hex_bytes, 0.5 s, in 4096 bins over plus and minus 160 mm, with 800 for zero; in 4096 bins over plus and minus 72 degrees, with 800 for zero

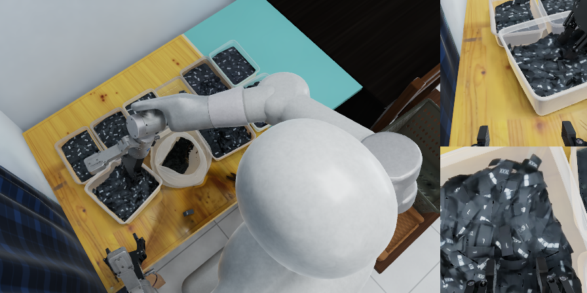R -272 1079 369, -36 90 -24, -55 0 83, 39. L -256 1031 157, -46 44 77, 86 0 51, 71. Camera 1137, 0 92 40, 100 0 0

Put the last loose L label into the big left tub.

8047F26DA8008008006F5800800800800800800000
